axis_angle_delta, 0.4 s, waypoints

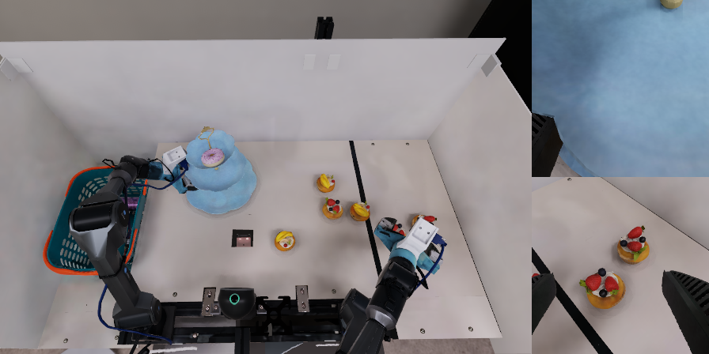R 183 -439 164, 62 -53 -58, -65 -76 0, 93. L 454 200 56, 34 -63 -70, -88 -47 0, 61. Camera -93 -30 935, 52 -1 -85, -2 -100 1

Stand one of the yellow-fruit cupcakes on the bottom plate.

right gripper: 9.4
left position: 0.0 -0.7 -1.4; rotation: 0.66 0.57 0.49 0.8; gripper: 7.7
